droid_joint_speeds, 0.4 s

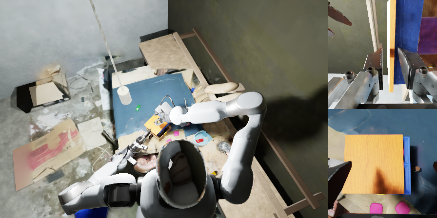R joints 44 67 -92 108 123 -22 32, 486 72 234, 41 36 -84, 72 -69 6, 98. L joints 64 -35 18 -91 58 -8 -43, 429 142 143, 73 -69 6, 4 -5 -100, 22. Camera -86 40 1342, 50 0 -87, -3 -100 -2

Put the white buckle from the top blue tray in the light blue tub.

[0.00, 0.00, 0.00, 0.00, 0.00, 0.00, 0.00, 0.00, -0.01, 0.00, 0.00, -0.01, -0.01, -0.02, 0.02, 1.00]
